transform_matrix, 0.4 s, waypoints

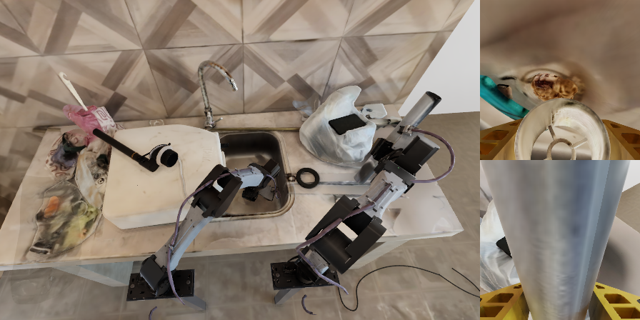R 316 -524 242, 81 -35 -48, -48 -86 -17, 42. L 390 -91 -126, 33 17 -93, -88 40 -24, 53. Camera -139 -37 908, 55 -1 -83, -7 -100 -3
right matrix: 0.349 -0.477 0.806 0.316 -0.367 -0.861 -0.351 -0.524 0.862 -0.173 -0.476 0.242; gripper: 0.042
left matrix: -0.333 -0.884 0.327 0.390 -0.901 0.401 0.167 -0.091 -0.278 -0.239 -0.930 -0.126; gripper: 0.053

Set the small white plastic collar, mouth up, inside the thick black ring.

right matrix: 0.350 -0.475 0.807 0.316 -0.366 -0.862 -0.349 -0.524 0.862 -0.173 -0.476 0.242; gripper: 0.000
left matrix: -0.253 -0.920 0.299 0.386 -0.962 0.273 0.028 -0.096 -0.108 -0.281 -0.954 -0.038; gripper: 0.012
